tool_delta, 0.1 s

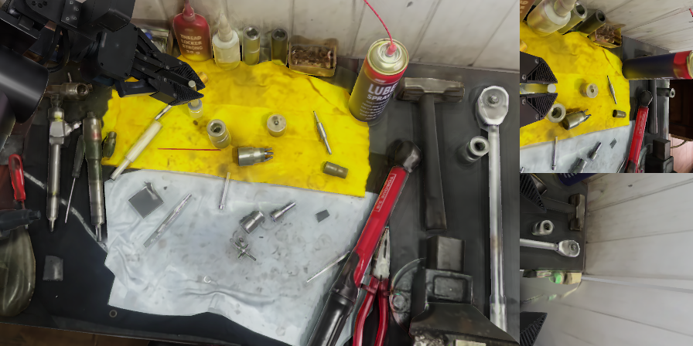R 405 649 197, 5 58 81, 100 -2 -4, 103. L -100 750 362, 74 66 -9, -11 -1 -99, 11. Camera 848, 0 95 30, 100 0 0

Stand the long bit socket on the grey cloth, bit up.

L510499489500500500489
